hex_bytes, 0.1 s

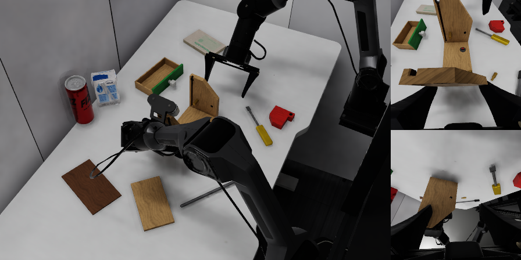R 78 926 926, -33 69 -64, 93 14 -33, 99. L -62 956 771, 34 74 57, 86 0 -51, 88. Camera 1023, 0 77 64, 100 0 0

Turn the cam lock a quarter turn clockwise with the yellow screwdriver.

7D98697E87B183B72C0028008008008008008002F2
